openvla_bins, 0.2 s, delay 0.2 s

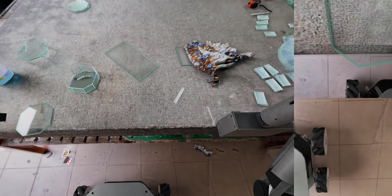R 280 128 466, 0 46 89, 100 -1 1, 72. L -546 68 459, -3 15 99, 100 -2 3, 72. Camera 580, 1 -48 -88

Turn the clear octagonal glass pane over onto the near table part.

128 128 128 128 128 128 254 129 128 127 128 128 128 255
